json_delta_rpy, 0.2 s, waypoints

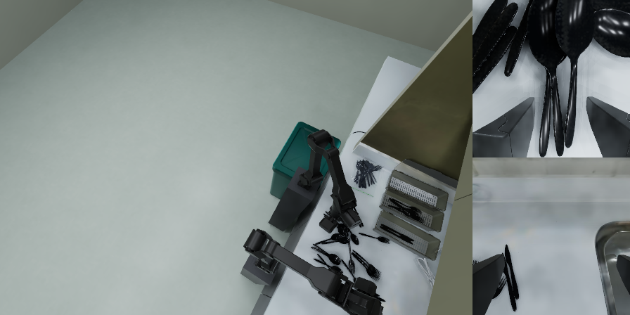R 353 -229 282, 78 -1 -63, -1 -100 0, 85. L 196 108 33, 24 -5 -97, -24 -97 -1, 38. Camera -63 -363 1263, -23 37 -90, 85 52 0

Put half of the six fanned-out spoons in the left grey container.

{"right": {"position": {"x": 0.0, "y": 0.1, "z": 0.3}}, "left": {"position": {"x": 2.1, "y": -0.1, "z": -10.6}, "rotation": {"roll": 0.1, "pitch": 0.0, "yaw": 0.2}}}
